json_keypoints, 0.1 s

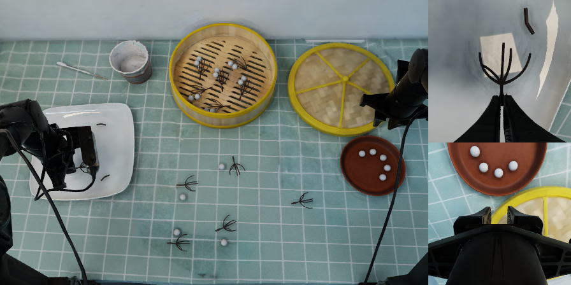R 374 -347 67, 1 0 -100, 25 97 1, 24. L 269 344 52, -5 -2 -100, -96 -28 6, 2. Camera -1 0 855, 38 3 -92, 1 -100 -3
{"right": {"points": [372.9, -347.0, 187.1, 368.4, -367.9, 67.0, 379.6, -325.1, 67.2]}, "left": {"points": [275.7, 346.2, 171.4, 259.0, 341.0, 52.2, 279.8, 347.1, 51.0]}}

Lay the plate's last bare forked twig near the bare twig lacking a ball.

{"right": {"points": [373.0, -347.0, 186.9, 368.4, -367.9, 66.7, 379.7, -325.0, 67.0]}, "left": {"points": [282.4, 349.0, 180.6, 272.8, 346.1, 60.6, 292.0, 351.8, 60.6]}}
